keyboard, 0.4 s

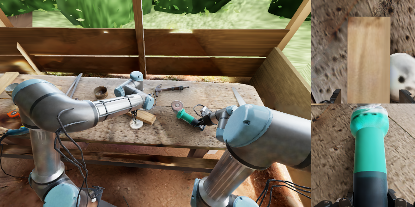R 282 862 538, -39 87 31, 62 0 79, 52. L -124 838 629, -4 100 -9, -45 -10 -89, 88. Camera 890, 0 77 64, 100 0 0

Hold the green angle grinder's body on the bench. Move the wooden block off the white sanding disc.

R> x40 L> a2 f19 s2 x1
